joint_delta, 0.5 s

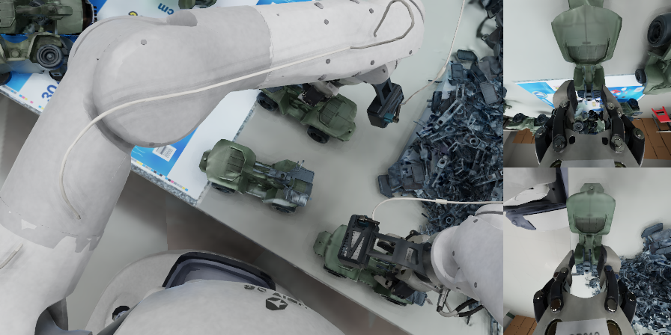R joints 72 -94 -87 -136 11 -33 -3, 240 -181 103, -8 18 -98, 99 -8 -10, 42. L joints -17 -96 37 -58 -10 -50 -64, 483 21 102, 4 17 -98, -97 24 0, 43. Camera 136 71 857, 23 0 -97, 33 -94 8

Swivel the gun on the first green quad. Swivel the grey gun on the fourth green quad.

R583504494511503405515518 L444519490471441486459517
